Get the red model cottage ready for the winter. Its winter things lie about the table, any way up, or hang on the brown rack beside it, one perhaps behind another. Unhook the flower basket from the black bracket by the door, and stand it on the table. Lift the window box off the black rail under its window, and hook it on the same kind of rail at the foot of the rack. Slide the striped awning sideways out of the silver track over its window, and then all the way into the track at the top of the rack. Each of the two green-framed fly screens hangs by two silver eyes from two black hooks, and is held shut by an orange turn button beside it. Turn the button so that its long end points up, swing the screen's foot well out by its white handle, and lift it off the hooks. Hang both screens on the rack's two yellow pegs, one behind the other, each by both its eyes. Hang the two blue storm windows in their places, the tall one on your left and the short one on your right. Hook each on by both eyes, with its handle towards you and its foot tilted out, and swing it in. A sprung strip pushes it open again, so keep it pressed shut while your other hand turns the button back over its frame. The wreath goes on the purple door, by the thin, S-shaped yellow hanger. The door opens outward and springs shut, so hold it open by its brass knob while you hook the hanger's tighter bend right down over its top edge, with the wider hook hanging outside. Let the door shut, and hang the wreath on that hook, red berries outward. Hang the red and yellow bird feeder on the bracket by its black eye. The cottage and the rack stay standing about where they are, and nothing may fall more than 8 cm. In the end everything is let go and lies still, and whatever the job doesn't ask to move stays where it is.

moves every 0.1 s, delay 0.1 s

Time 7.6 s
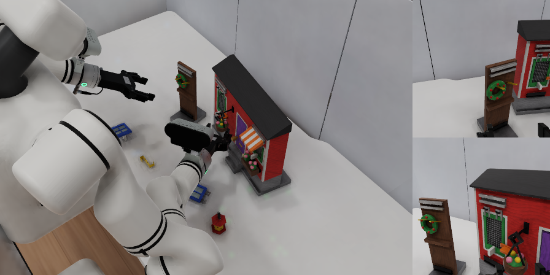C547 R505714459532532589594502466045e486664338 L460709489580553530535500406062e363632492

hold
hold
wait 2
R502501504501498500500
R504503508501497500500
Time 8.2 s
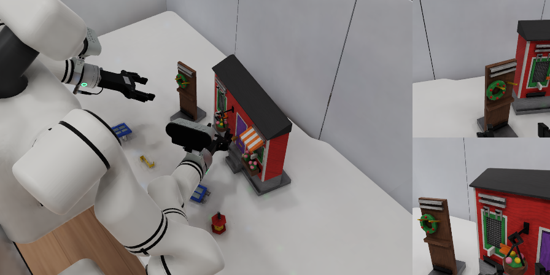C547 R505714459531532589594502466045e487664339 L460709489580553530535500406062e363632492

R506505510
R504504511
R501503512
R501502511
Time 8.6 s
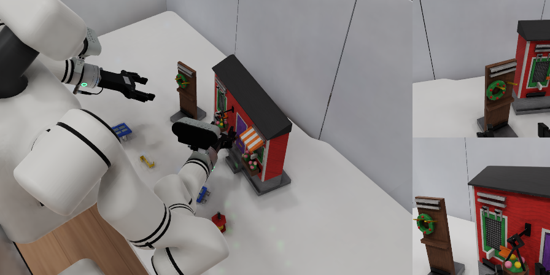C547 R507716463530532590595502468045e489663342 L460709489580553530535500406062e363632492

R500501507501499500495e505497509
R499500503501499500495e505498505
R499501500499499499495
R501500499499500499495
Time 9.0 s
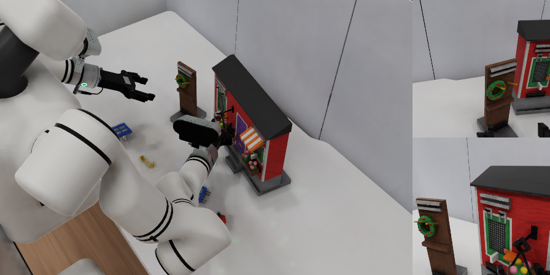C547 R507717465529531590595502469040e490663346 L460709489580553530535500406062e363632492

R500499500500500500495
R500500500500500500495
R500500500500500500495
R500500500500500500495
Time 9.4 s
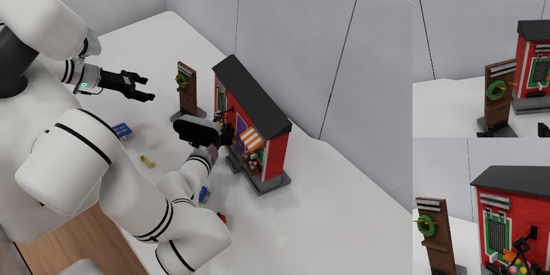C547 R507716465529532590595502469035e490663345 L460709489580553530535500406062e363632492

R500500500500500500495
R500500500500500500495
R500500500500500500495
R500500500500500500495
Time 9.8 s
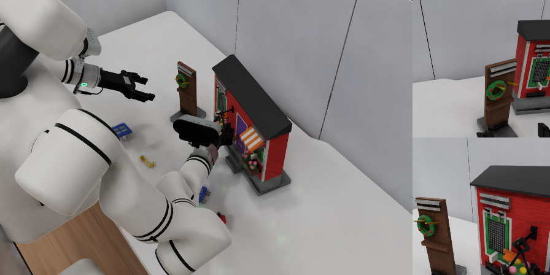C547 R507716465529532590595502469032e490663345 L460709489580553530535500406062e363632492

R499500499499500501508
R499499499498501503500
R498498498497501506500
R497498498496501507500
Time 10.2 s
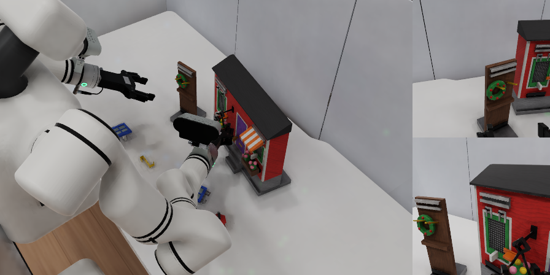C547 R507716465529534589595503468032e490662345 L460709489580553530535500406062e363632492

R497497498496501506500
R498496499496500505500
R497497499497500504500
R496497499498499504500
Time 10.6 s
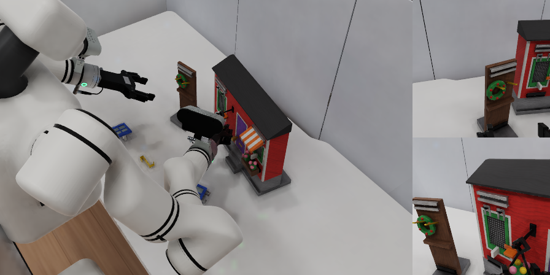C547 R506716464527542587594509466032e495659345 L460709489580553530535500406062e363632492

R492498498497499507500
R492497497495499509500
R492497498496499508500
R494497498497499506500
